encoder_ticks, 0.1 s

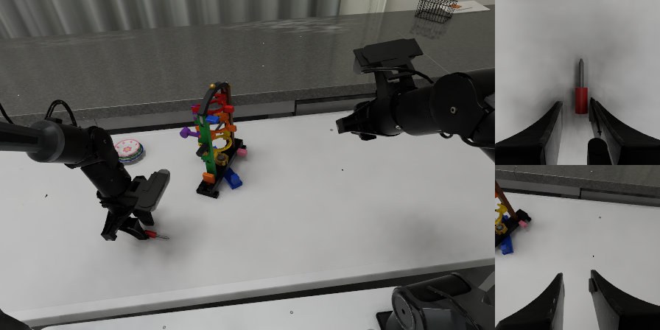R joints 7 48 -46 2 46 -2, 248 -246 245, 69 11 -72, 17 -98 2, 22. L joints -20 97 -48 -22 47 103, 250 163 21, -7 -24 -97, -96 29 -1, 27. Camera -172 -31 582, 72 -4 -70, -9 -99 -4
2128,2594,1527,2070,2571,2021,22,1822,3147,1502,1793,2586,3219,27

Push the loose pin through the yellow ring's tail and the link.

2128,2594,1527,2070,2571,2021,22,1820,3151,1512,1780,2575,3217,26
